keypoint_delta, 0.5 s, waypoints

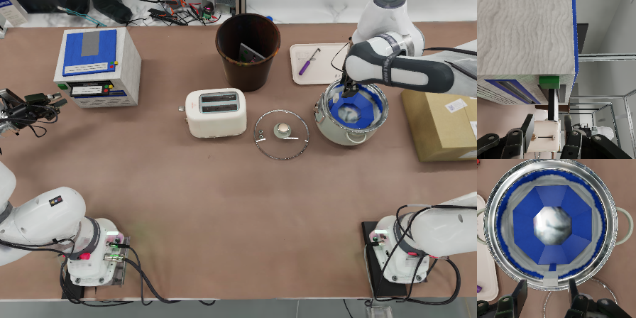R 356 833 568, 4 100 0, -5 0 -100, 50. L -665 900 575, 85 4 53, 3 -100 2, 35. Camera 1061, -1 94 35, 100 1 0

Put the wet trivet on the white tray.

R495500501493500494493499504 L500500500499504500500495501
